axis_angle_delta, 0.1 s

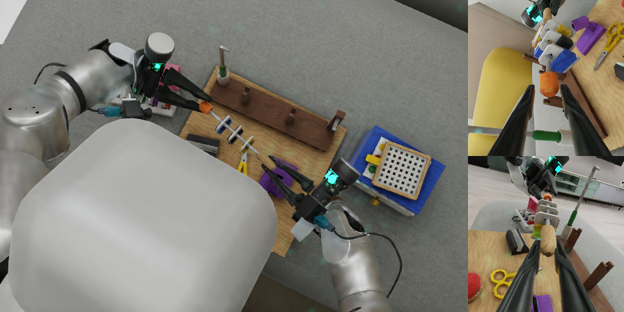R 255 -43 117, 22 98 -1, 94 -21 28, 13. L 285 106 118, 9 -98 -17, -49 10 -86, 26. Camera 114 -53 1007, 14 8 -99, 49 -87 0

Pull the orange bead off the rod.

right position: 0.0 0.0 0.0; rotation: 0.81 -0.59 0.04 0.1; gripper: 0.0
left position: 0.0 -0.5 -0.1; rotation: 0.50 0.84 0.23 0.2; gripper: 2.4
